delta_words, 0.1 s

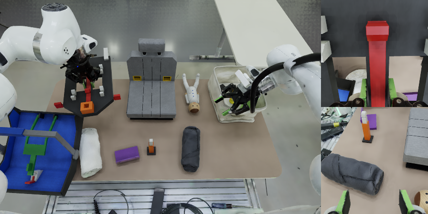R 279 689 457, -79 56 -25, -27 6 96, 67. L -297 650 540, 0 100 0, 98 0 19, 27. Camera 897, 2 83 55, 100 -3 0

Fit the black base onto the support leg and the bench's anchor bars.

R left 30 down 4 near 15 tipnear 1 ccw 2 tipleft 8 close 1 L right 20 up 2 near 29 ccw 1 close 27
